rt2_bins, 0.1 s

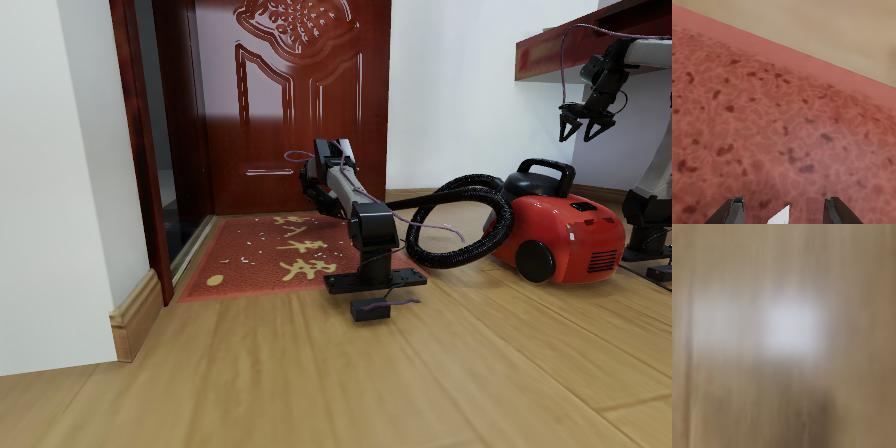R 271 -390 319, 47 1 -89, 2 -100 0, 90. L 597 265 37, 30 -71 -63, -91 -41 2, 25. Camera -569 560 306, 95 -22 -24, -23 -97 0

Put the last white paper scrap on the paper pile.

0 128 128 128 128 128 128 0 128 128 128 128 128 128 181
